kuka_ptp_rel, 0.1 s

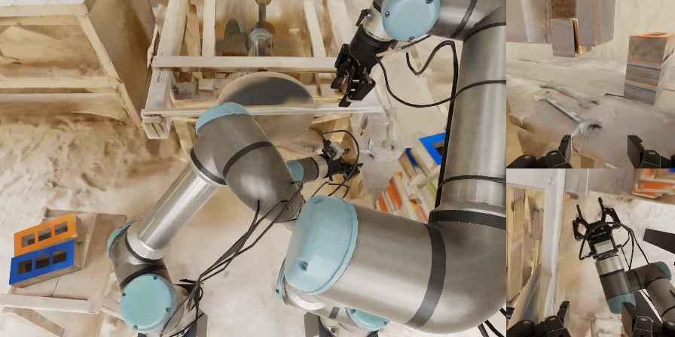R joints 71 -97 82 -69 -79 -118, 440 -205 414, -4 22 -98, -99 -15 0, 60. L joints 29 -44 111 -225 -91 -179, 470 -339 89, 43 -82 -38, -89 -46 -1, 64. Camera -106 14 937, 54 -1 -84, -1 -100 0

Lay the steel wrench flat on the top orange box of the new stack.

R: PTP_REL {A1 0.27, A2 -0.11, A3 0.22, A4 -0.17, A5 0.04, A6 0.27}
R: GRIP(60.5)
L: PTP_REL {A1 -0.84, A2 1.15, A3 -1.58, A4 0.59, A5 2.12, A6 -0.89}
L: GRIP(64.2)
